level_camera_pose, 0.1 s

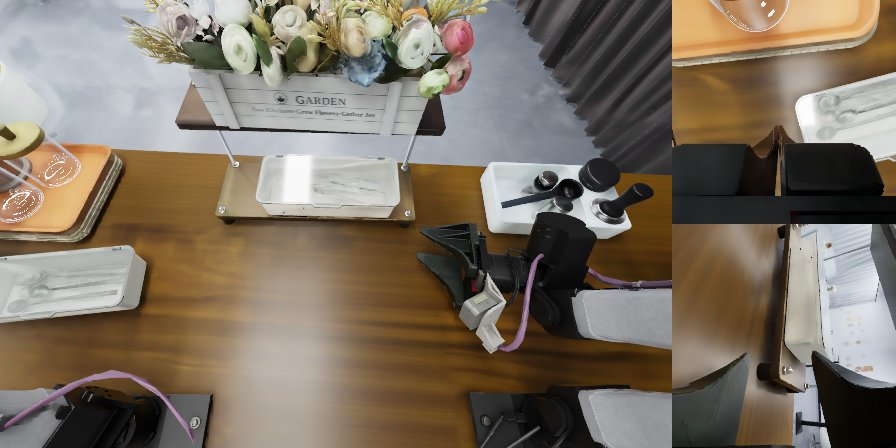R 156 473 201, -96 17 21, -8 -92 37, 61. L -654 429 164, 9 81 58, 99 0 -15, 0. Camera 546, 0 89 46, 100 0 0
R539618300404517521492408537061 L336607291509581558599500485000

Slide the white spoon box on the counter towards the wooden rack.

R540622298404519522491410542061 L333613286508586551599498488000
